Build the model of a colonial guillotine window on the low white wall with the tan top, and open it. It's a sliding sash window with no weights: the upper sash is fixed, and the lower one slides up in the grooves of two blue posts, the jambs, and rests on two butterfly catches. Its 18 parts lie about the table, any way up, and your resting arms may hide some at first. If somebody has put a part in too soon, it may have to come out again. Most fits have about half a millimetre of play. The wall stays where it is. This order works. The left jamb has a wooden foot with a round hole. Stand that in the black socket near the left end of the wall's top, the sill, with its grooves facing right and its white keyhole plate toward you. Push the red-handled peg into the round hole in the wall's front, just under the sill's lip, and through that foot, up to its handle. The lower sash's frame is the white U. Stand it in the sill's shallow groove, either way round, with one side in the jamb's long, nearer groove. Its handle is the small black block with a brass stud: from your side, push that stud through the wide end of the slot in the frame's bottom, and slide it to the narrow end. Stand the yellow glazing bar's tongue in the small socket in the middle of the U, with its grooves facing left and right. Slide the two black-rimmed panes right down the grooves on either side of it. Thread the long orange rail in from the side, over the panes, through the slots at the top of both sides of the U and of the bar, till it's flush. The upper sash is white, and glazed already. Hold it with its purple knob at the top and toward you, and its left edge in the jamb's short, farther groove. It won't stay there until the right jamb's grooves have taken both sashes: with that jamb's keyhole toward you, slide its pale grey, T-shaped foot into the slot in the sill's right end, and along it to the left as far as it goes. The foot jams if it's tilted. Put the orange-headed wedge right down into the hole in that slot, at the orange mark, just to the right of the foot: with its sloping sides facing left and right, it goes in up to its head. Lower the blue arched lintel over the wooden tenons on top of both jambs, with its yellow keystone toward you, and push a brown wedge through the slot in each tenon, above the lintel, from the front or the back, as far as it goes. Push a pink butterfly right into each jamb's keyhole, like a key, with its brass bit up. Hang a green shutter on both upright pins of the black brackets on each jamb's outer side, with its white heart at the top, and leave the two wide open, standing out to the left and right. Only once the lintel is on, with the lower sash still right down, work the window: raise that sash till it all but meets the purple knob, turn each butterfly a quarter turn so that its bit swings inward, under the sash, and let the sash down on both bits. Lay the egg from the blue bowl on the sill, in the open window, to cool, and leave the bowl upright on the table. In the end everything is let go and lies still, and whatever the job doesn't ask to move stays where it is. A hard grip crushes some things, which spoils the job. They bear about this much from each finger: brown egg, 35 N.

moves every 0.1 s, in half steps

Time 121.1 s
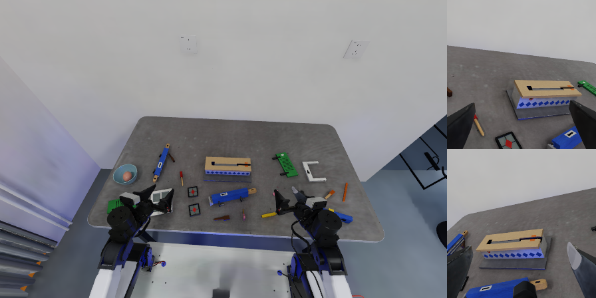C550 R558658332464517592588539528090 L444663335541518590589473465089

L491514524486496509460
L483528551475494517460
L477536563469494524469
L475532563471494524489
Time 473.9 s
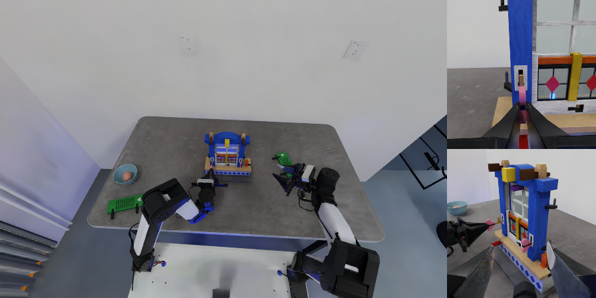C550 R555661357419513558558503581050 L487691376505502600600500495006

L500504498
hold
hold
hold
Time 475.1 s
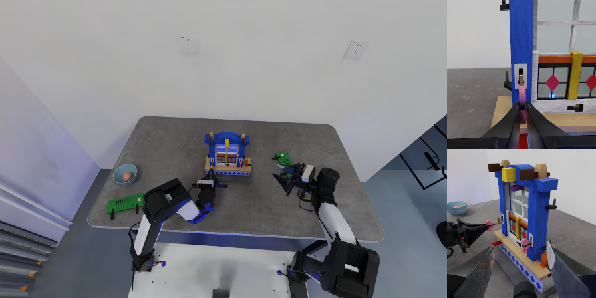C550 R555661357419513558558503581050 L487692376505501600600500495006

L501500510
L499500510
L499502510
L501502510
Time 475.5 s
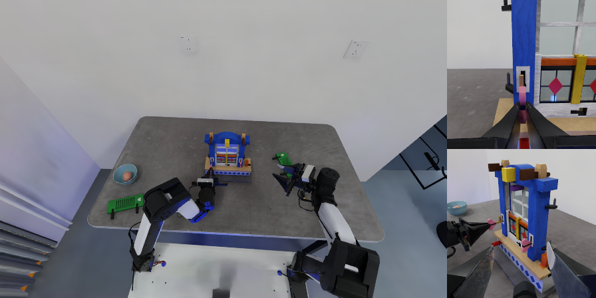C550 R555661357419513558558503581050 L487692377504501600600499496006

L503502510
L501502510
L498502508
L498502504
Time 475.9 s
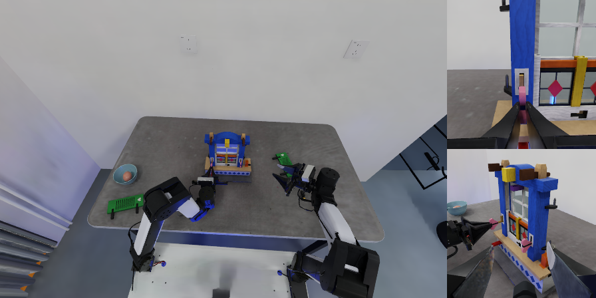C550 R555661357419513558558503581050 L487691379505501600600499495006

L498502502
hold
L498502502
L498502502
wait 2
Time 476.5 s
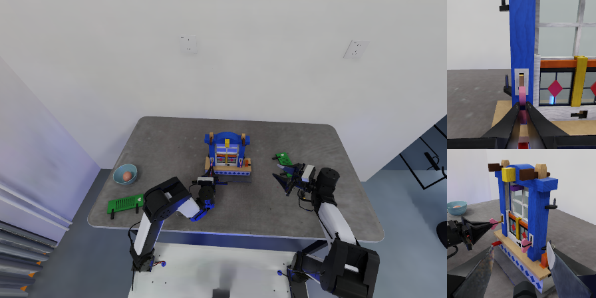C550 R555661357419513558558503581050 L487691379505501600600499495006

L500502506
L501500510502500502495
L501500514
L501498514
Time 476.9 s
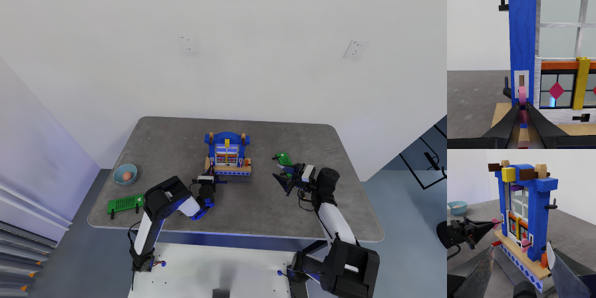C550 R555661357419513558558503581050 L487691380505501600600499495006

L501498514
L501498514
L501498512
L501498512
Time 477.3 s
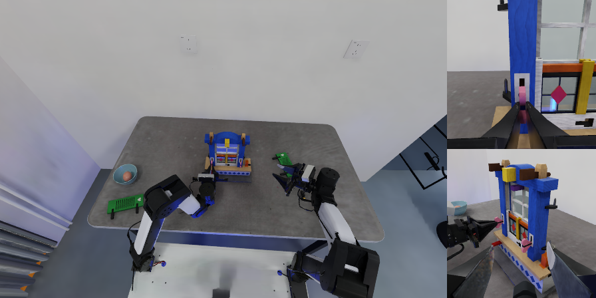C550 R555661357419513558558503581050 L487691383505501600600500495006

L500498508
L500500506
L500500506
L498500506
L498500506
L500500506
L500500506
L498500506
L498500506
L500500506
L500500506
L500500506
L498500506
L498500506500500502514
